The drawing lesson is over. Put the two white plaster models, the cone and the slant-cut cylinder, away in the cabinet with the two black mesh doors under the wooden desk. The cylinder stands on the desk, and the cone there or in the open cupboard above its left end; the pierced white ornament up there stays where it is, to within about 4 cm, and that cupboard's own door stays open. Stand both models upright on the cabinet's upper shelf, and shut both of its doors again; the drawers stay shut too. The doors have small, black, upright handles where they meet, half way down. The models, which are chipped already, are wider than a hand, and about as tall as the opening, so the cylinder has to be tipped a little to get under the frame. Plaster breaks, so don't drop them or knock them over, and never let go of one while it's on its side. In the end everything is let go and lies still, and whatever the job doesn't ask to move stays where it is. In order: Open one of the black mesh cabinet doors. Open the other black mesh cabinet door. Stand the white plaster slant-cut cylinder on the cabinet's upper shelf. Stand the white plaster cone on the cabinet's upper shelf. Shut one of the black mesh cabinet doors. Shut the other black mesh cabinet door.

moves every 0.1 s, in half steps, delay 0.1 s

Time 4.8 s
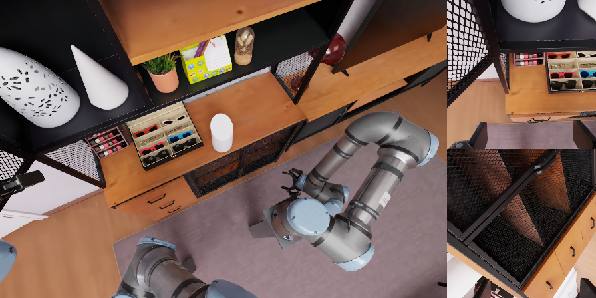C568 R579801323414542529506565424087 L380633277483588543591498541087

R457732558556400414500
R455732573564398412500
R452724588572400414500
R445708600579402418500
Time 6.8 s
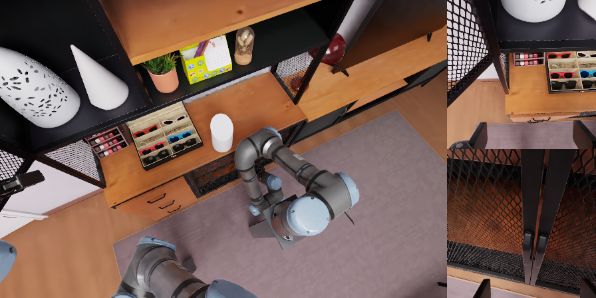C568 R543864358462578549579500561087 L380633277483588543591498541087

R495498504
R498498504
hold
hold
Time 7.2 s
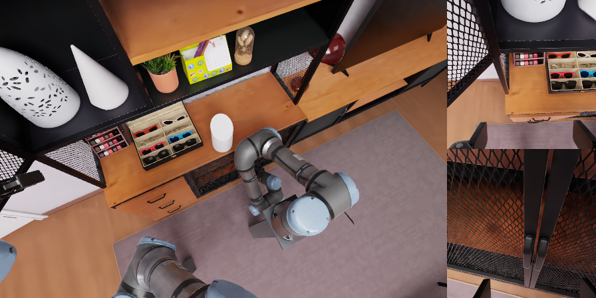C568 R543863358461577550579500562087 L380633277483588543591498541087

hold
hold
R497510505496504498468
R492518510495506497468
R488524514493510496468
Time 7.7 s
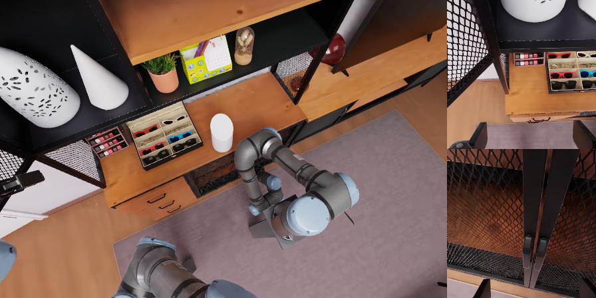C568 R543864358461578550579500562087 L380633277483588543591498541087

R485528519493510496490
R485528519493510496479
R486526517495508497493
R487524516496508495500
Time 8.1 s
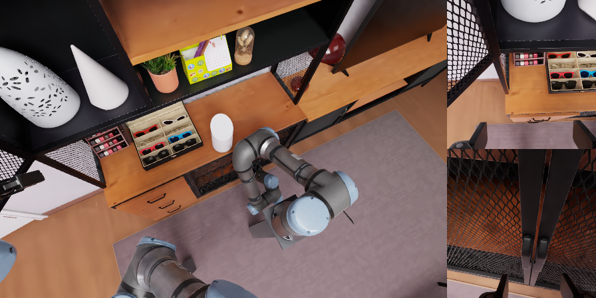C568 R541867360465580549581500558055 L380633277483588543591498541087

R490522515496508495500
R491518513497506496500
R491516513
R491512513
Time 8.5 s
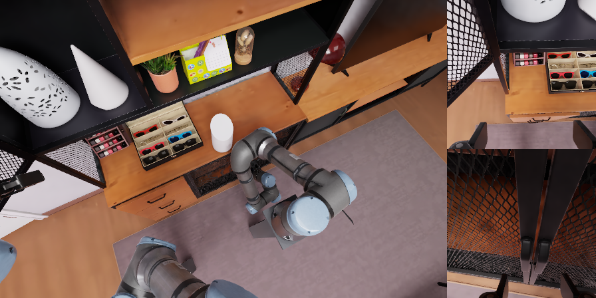C568 R540870362468581548583500556055 L380633277483588543591498541087

R491512513
R492510514
R493510512
R494508511
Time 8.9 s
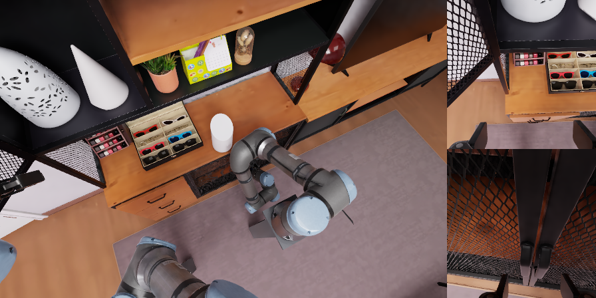C568 R539871363468581548583500555055 L380633277483588543591498541087

R494508511
R495506509498502499500
R496506507
R496504507
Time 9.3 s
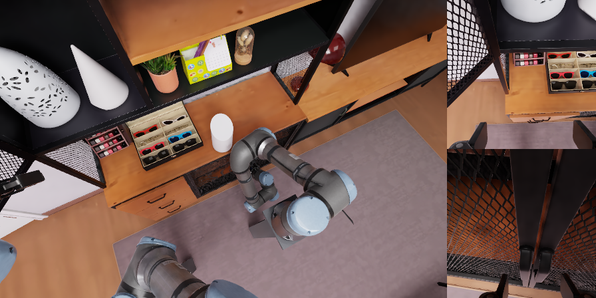C568 R539872364468582548583500555055 L380633277483588543591498541087

R495504509
R495504509
R495504509
R495504509
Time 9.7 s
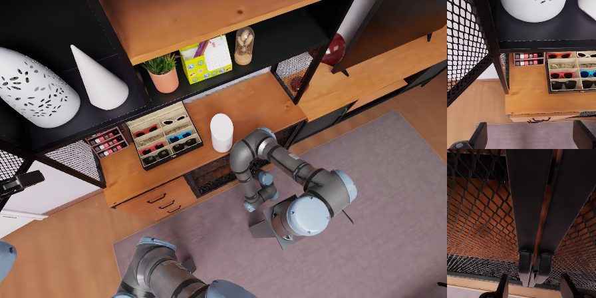C568 R538873365469582548584500555055 L380633277483588543591498541087

R495504509
R495504509
R495504509
R496504507
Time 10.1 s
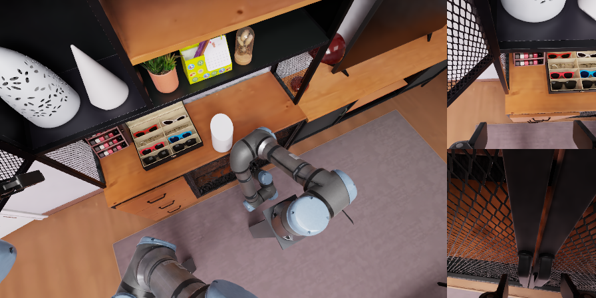C568 R538873366469582548584500554055 L380633277483588543591498541087

R495502504
R495502504
R496500503
hold
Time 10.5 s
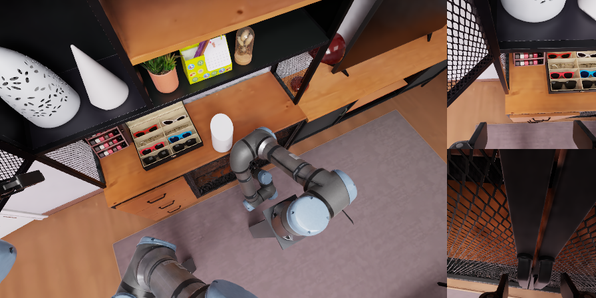C568 R538874367469582548584500554055 L380633277483588543591498541087

hold
R499500502500500500460
R499500502500500500460
R500500500500500500460
hold
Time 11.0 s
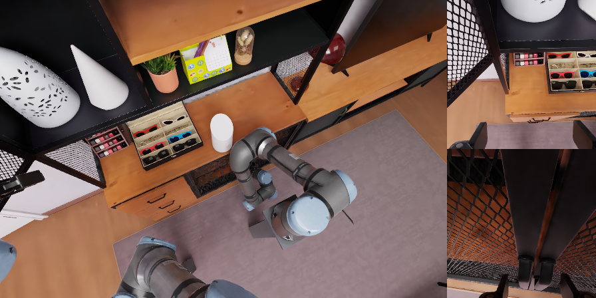C568 R537874367469582548584500554050 L380633277483588543591498541087

R500500500500500500460
R502500501500500500469
R502500501500500500469
R502500501500500500469
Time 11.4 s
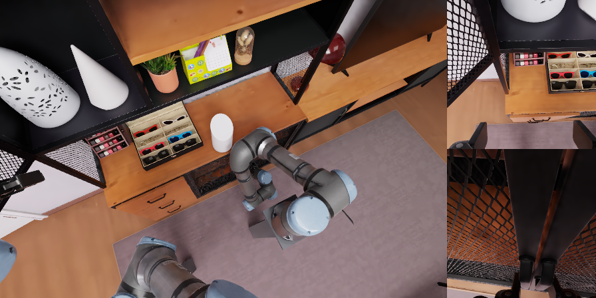C568 R537874367469582548584500555031 L380633277483588543591498541087

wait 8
R508500490
R511500483
R513500475
R516500470
R517500468
R517500468
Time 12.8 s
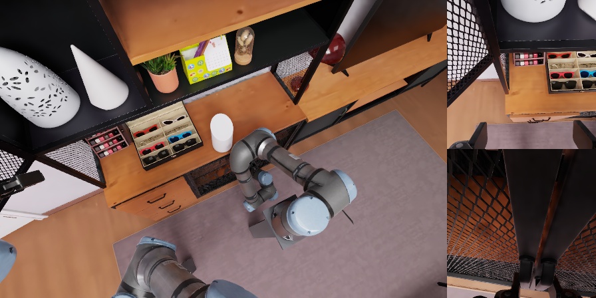C568 R538874365469582548584500555031 L380633277483588543591498541087

R516502470
R515502472
R514502474
R513502475
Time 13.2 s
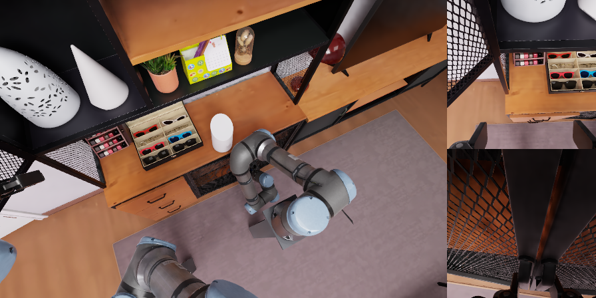C568 R539874362468582548584500555034 L380633277483588543591498541087

R513502480
R513502480
R512502482
R512502482
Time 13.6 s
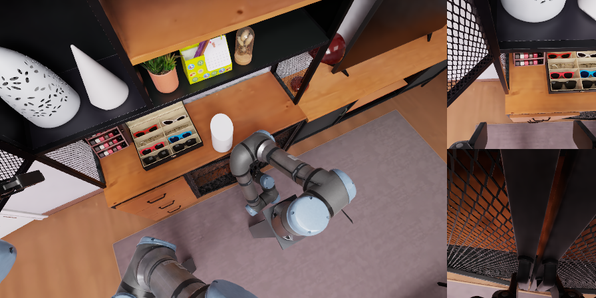C568 R540874360468582548584500555035 L380633277483588543591498541087

R512502482
R511502483
R511502483
R510502485
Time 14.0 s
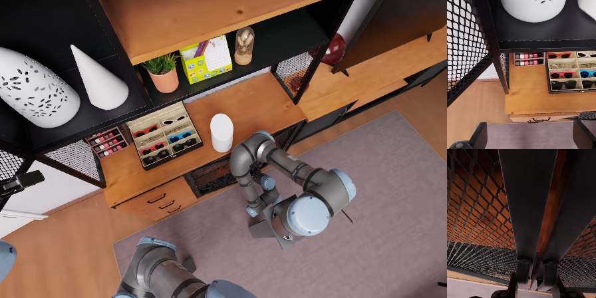C568 R541874359468582548584500555037 L380633277483588543591498541087

R510502485
R510502485
R510502485
R510502485
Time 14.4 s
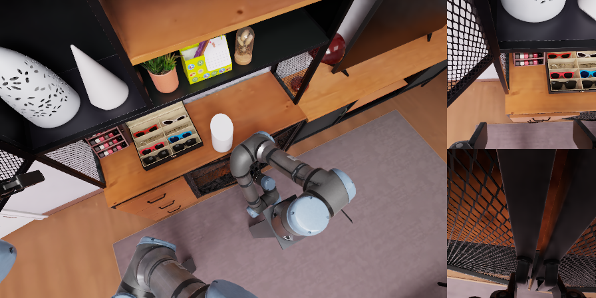C568 R541874358468582548584500555038 L380633277483588543591498541087

R510502485
R510502485
R510502485
R510502485
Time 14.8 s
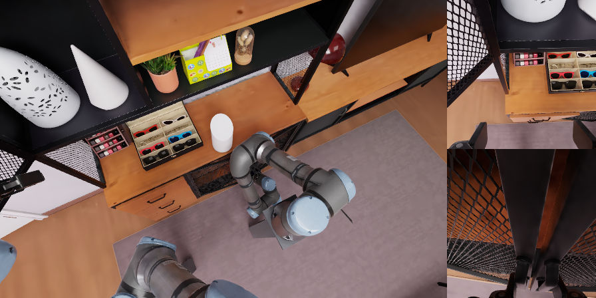C568 R542874357468582548584500555039 L380633277483588543591498541087

R509502487
R509502489
R508500490
R508500490
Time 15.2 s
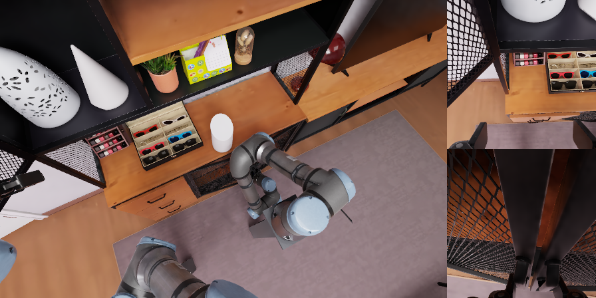C568 R542874356468582548584500555041 L380633277483588543591498541087

R508500490
R507500492
R507500492
R506500494
R506500494
R506500494500500500522
R506500494500500500522
R506500494500500500522
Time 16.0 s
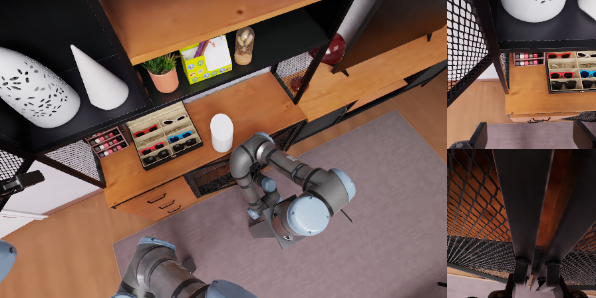C568 R542874356468582548584500555041 L380633277483588543591498541087

R506500494500500500522
R506502494500500500520
R505502496500500500505
R505502496
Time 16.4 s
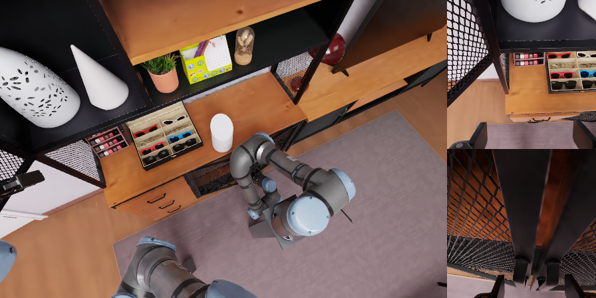C568 R543874355468582548584500555063 L380633277483588543591498541087

R502502496
hold
hold
hold
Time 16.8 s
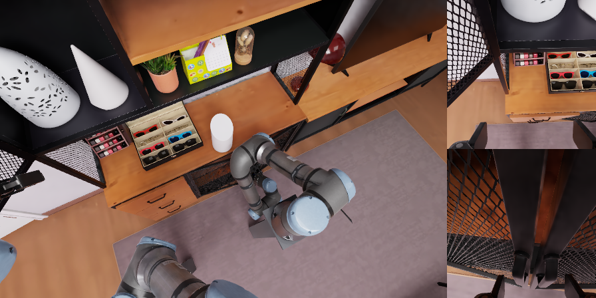C568 R543874355468582548584500555063 L380633277483588543591498541087

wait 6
R512468491491490504500
R523436483483478506500
R532400474473486515500
R538374473470498522500
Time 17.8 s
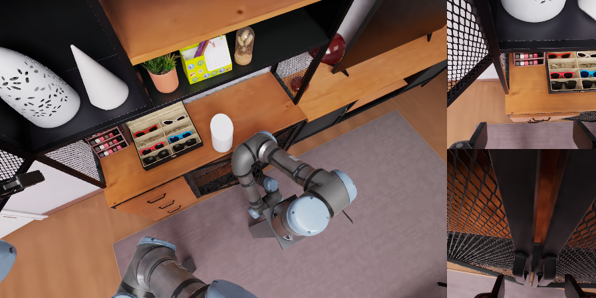C568 R544871354466583544582503557063 L380633277483588543591498541087

R536370476468516526500
R534372480469532527500
R529380484470544525500
R526384489471550523500
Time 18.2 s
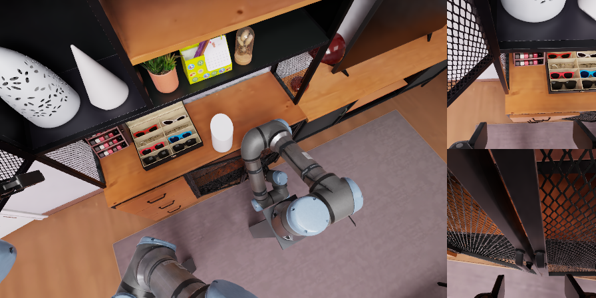C568 R548857351459584535583518553063 L380633277483588543591498541087

R523384492471554523500
R522386494472554521500
R519386494471556520500
R519386494471556520500
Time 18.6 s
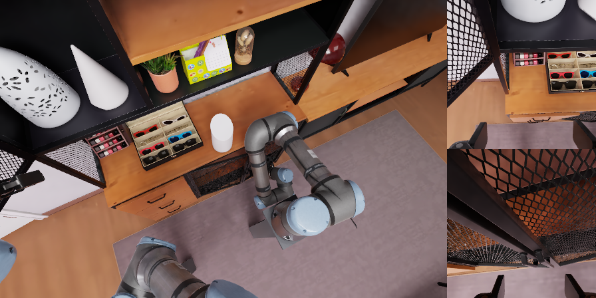C568 R551843350459585534590531531063 L380633277483588543591498541087

R516390495471556520500
R516394495472556519500
R514398496472556519500
R514400496472556519500
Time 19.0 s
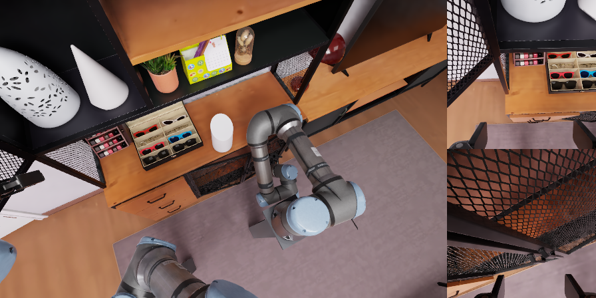C568 R553830350460585533591541505063 L380633277483588543591498541087

R513398498473558520500
R512396500474558518500
R511392501474560518500
R510390503475560516500
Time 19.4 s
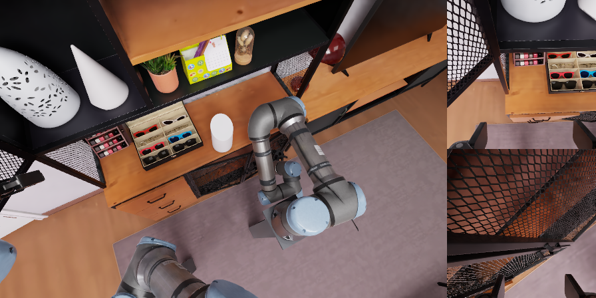C568 R555818349461586532586547479063 L380633277483588543591498541087

R505388507478560515500
R501388510481560514500
R493396517482562513500
R487404523484562512500
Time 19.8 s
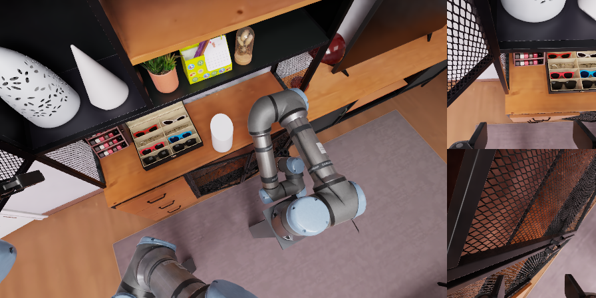C568 R555805350464587534574549454063 L380633277483588543591498541087

R478418531486564508500
R471430536489564508500
R472450530493552505500
R476466523494540503500
